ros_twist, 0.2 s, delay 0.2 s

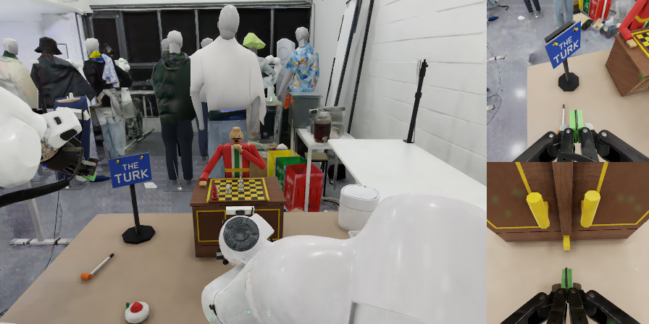R 444 -5 70, 72 3 -69, 3 -100 -1, 1. L 436 378 331, 71 -13 -69, -18 -98 0, 0. Camera -309 -22 623, 94 0 -33, 0 -100 -1

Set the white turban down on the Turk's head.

right_twist: {linear: {x: 0.000, y: 0.000, z: 0.000}, angular: {x: 0.00, y: 0.00, z: 0.00}}
right_gripper: {position: 0.001}
left_twist: {linear: {x: -0.051, y: -0.042, z: -0.147}, angular: {x: 0.13, y: 0.03, z: -1.21}}
left_gripper: {position: 0.040}
